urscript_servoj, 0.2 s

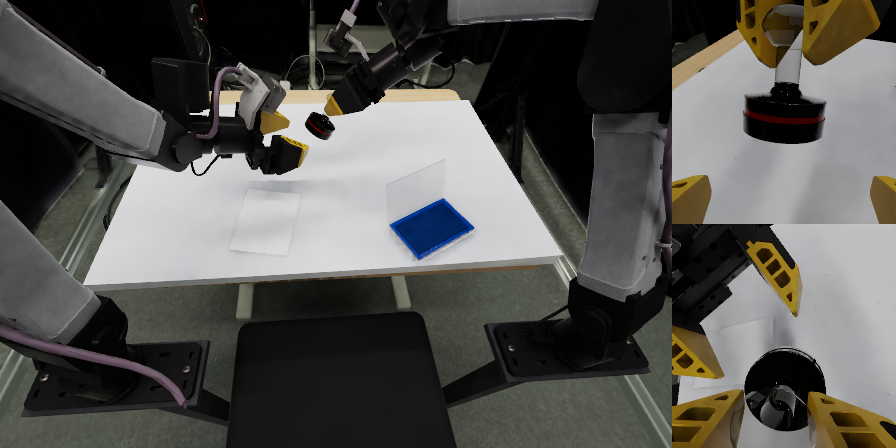R joints 25 123 103 -46 -51 -32, 387 11 152, -10 82 -57, 90 -17 -40, 32. L joints -16 99 39 32 46 19, 355 83 115, 40 -86 -32, -91 -42 1, 80. Camera -99 47 462, 59 -7 -80, -7 -100 3
servoj([0.4302, 2.1499, 1.7894, -0.8031, -0.8937, -0.5499]) # right
rq_move(168) # right
servoj([-0.2824, 1.7237, 0.6815, 0.5637, 0.7993, 0.3339]) # left
rq_move(37) # left

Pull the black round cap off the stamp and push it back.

rq_move(255) # right
servoj([-0.3032, 1.7991, 0.7084, 0.6732, 0.8039, 0.3294]) # left
rq_move(38) # left
